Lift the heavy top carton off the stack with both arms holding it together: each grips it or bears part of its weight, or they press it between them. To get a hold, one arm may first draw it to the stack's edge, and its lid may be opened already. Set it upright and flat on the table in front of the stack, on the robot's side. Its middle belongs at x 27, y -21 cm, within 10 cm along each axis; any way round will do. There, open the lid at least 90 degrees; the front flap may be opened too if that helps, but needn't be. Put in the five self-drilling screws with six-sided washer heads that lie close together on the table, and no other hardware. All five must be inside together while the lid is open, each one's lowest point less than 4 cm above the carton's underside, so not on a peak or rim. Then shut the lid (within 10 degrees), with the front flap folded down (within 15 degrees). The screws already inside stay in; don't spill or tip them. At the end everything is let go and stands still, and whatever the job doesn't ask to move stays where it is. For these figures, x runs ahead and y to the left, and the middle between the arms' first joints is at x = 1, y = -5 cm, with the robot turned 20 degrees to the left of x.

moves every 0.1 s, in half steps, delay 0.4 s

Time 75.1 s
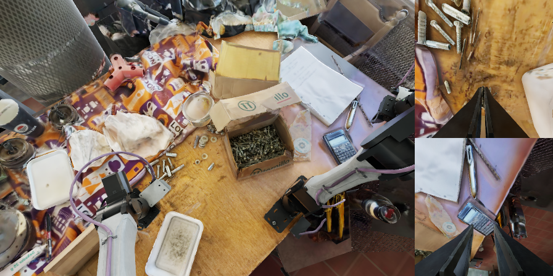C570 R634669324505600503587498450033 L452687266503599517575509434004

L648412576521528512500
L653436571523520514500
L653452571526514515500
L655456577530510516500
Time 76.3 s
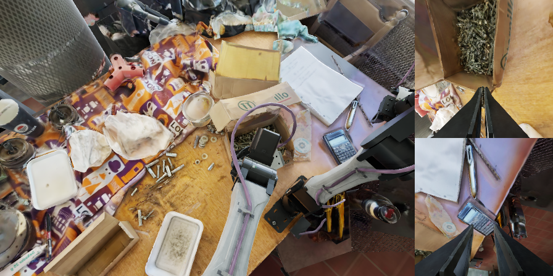C570 R634669324505600503587498450033 L531668296501593536531534411004

L502554573510492499500
L496532566514494498500
L500504567519496494500
L506474557523498493500
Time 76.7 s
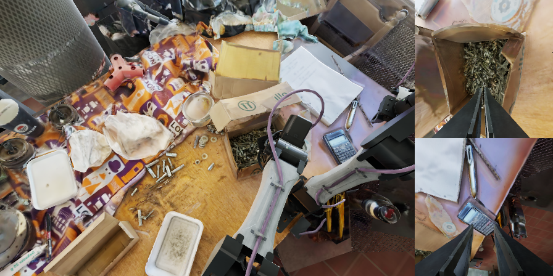C570 R634669324505600503587498450033 L547675307500593538531536412004

L514454550523500493500
L515450546523500493514
L511452541521500493510
L510436526519500494500
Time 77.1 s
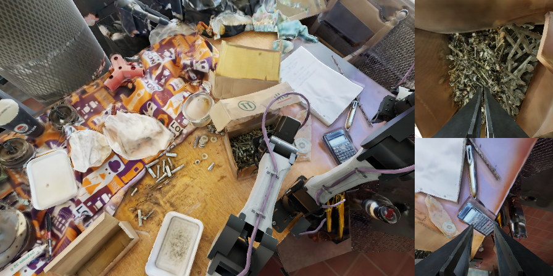C570 R634669324505600503587498450033 L545688311496594534533533411004

L511416513517500495500
L511378488515500495500
L511338467515500495500
L485322454517498495500
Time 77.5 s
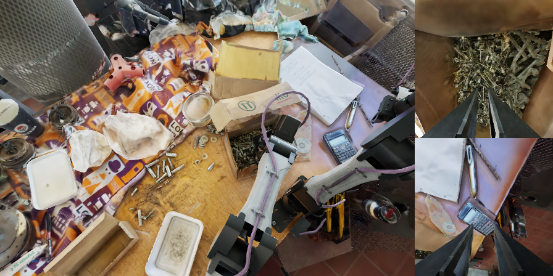C570 R634669324505600503587498450033 L546688313498593536534535412015

L461330445517498495500
L410378441513498496500
L374420446510498497500
L348450452508496498500
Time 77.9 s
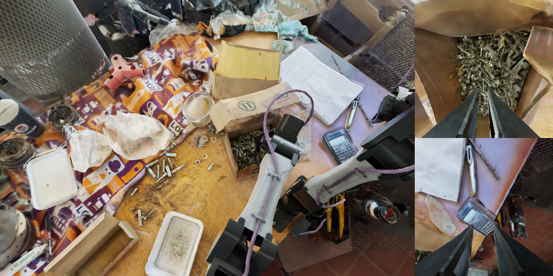C570 R634669324505600503587498450033 L546680310497593536533535412014

L349454462511496494500
L360458457510496491500
L367462450507496489500
L365470447503496491500
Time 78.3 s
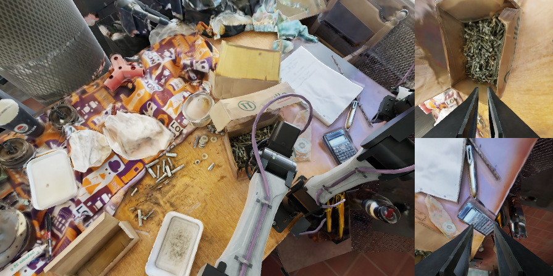C570 R634669324505600503587498450033 L531666297496593536535535413014

L364478443501494491500
L363490441499492492500
L365500438498490494500
L367512440497484497500
